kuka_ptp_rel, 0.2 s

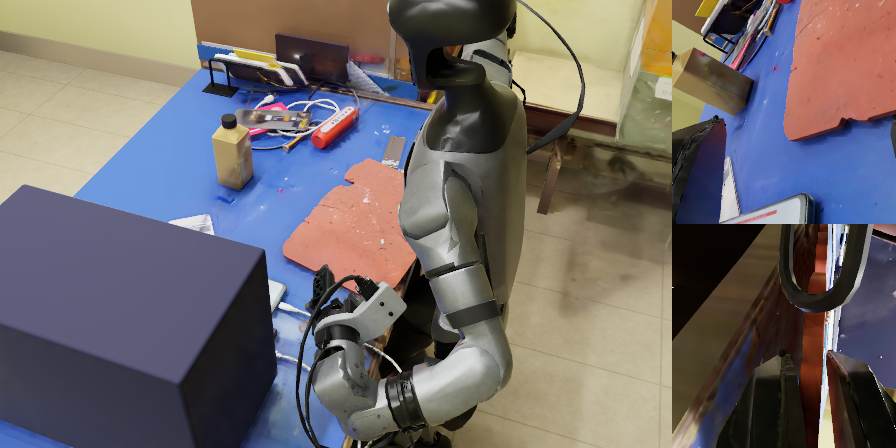R joints -34 -93 120 -23 -76 15 -60, 38 -125 34, 17 94 -28, 2 28 96, 10. L joints 29 42 20 -1 -30 -78 -74, 112 159 85, 36 -92 -14, -58 -11 -81, 56. Camera -111 747 783, 26 -68 -68, -93 -36 0

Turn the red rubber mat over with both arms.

R: PTP_REL {A1 -5.25, A2 -6.26, A3 -0.85, A4 -3.18, A5 -1.05, A6 -7.39, A7 -0.83}
R: GRIP(0.0)
L: GRIP(55.1)
